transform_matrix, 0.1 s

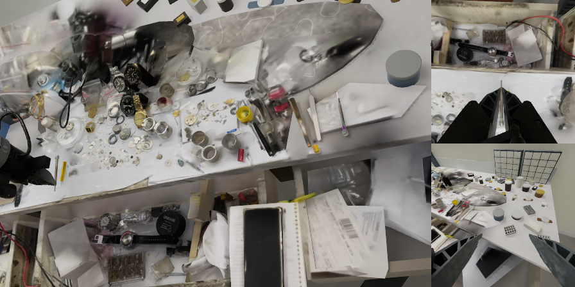R 343 -408 164, 74 29 -61, 37 -93 0, 82. L 424 469 49, -5 -1 -100, -3 100 -1, 4. Camera 90 -226 706, 42 35 -84, -5 -91 -41
right matrix: 0.568 0.366 0.737 0.343 0.227 -0.930 0.287 -0.408 0.791 0.004 -0.612 0.164; gripper: 0.082
left matrix: -0.998 -0.026 -0.055 0.424 -0.025 1.000 -0.008 0.469 0.055 -0.006 -0.998 0.049; gripper: 0.004

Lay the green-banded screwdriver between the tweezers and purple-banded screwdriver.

left matrix: -0.998 -0.029 -0.051 0.425 -0.029 1.000 -0.003 0.470 0.051 -0.002 -0.999 0.051; gripper: 0.000
